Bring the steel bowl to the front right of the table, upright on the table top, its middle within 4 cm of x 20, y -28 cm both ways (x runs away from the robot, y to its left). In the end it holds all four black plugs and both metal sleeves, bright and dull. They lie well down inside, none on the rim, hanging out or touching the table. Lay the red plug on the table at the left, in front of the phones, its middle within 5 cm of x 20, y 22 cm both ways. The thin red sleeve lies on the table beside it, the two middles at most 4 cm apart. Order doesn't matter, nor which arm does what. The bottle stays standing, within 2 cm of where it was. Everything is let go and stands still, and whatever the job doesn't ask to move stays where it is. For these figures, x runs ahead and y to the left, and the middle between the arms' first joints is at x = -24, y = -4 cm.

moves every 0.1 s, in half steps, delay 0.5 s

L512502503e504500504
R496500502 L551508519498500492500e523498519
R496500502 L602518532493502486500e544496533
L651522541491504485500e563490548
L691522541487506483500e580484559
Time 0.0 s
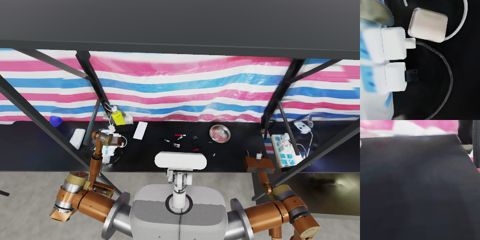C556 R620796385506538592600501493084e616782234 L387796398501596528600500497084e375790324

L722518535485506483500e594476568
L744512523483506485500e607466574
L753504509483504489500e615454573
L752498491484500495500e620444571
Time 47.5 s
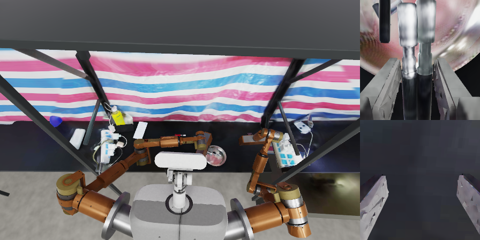C556 R611794398501597526600497506044e605786323 L551807387524597507459517410019e447740367

hold
hold
L500518500e500502498
L500548498e502506494
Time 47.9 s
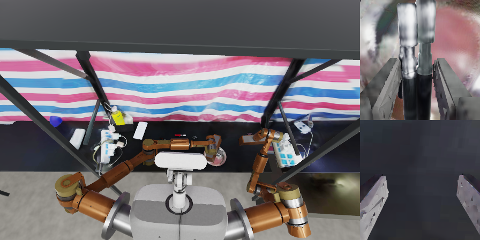C556 R611794398501597526600497506044e605786323 L559805385525596511460520410019e457733363

L500554498e504506494
L498528498e502504496
L498506500
hold
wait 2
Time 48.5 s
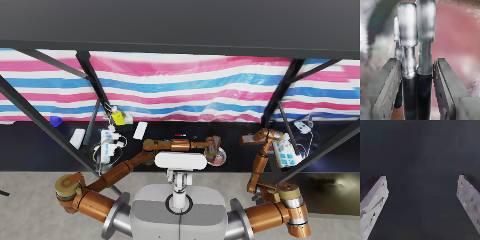C556 R611794398501597526600497506044e605786323 L558813385525596511461520410019e458734362

L502500498500500500514
L502500500500500500511
L500474500
L500448500
L479442509493498514500e513442517
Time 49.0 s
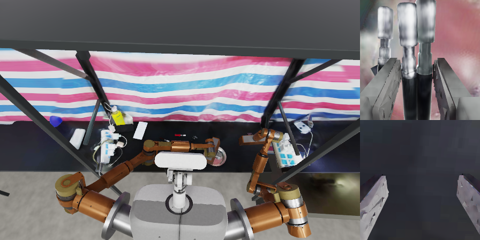C556 R611794398501597526600497506044e605786323 L558814385524596511461520410019e458734362

L455450519488498529500e538430500
L473468516493498518500
L498490500
hold
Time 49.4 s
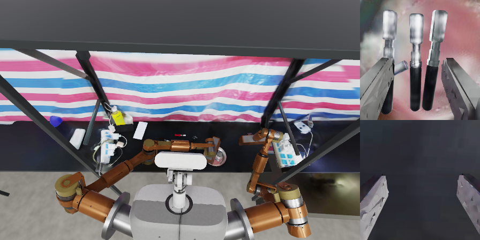C556 R611794398501597526600497506044e605786323 L559809385525596511460521411030e459731363

hold
L484504507e485506511
L442514528494502504500e452524535
L387526555488504507500e411546555
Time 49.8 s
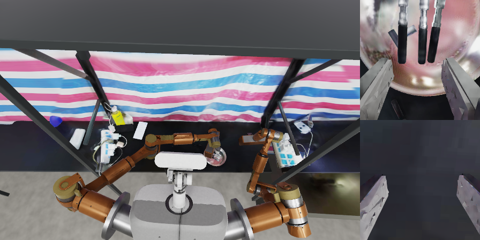C556 R611794398501597526600497506044e605786323 L553802388513599506460510409030e462723364

L335532582489502509500e368564568
L295532594490500509500e336574564
L272524602494498508500e317574549
L261514598499496510500e315566529
